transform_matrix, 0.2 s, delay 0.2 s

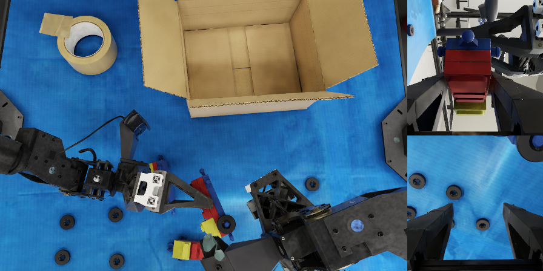R -160 -109 161, 0 1 -100, 88 48 0, 42. L -125 4 155, -16 -99 -2, 0 -2 100, 31. Camera -135 11 681, 21 -2 -98, 1 -100 2
right matrix: -0.481 0.877 -0.003 -0.160 0.876 0.481 0.013 -0.109 0.013 0.003 -1.000 0.161; gripper: 0.042
left matrix: 0.987 0.004 -0.161 -0.125 -0.160 -0.022 -0.987 0.004 -0.008 1.000 -0.021 0.155; gripper: 0.031

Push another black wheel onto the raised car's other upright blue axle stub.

right matrix: -0.801 0.599 0.007 -0.164 0.598 0.801 -0.017 -0.181 -0.016 -0.009 -1.000 0.067; gripper: 0.043
left matrix: 0.986 0.006 -0.165 -0.128 -0.165 -0.015 -0.986 0.004 -0.008 1.000 -0.013 0.158; gripper: 0.020
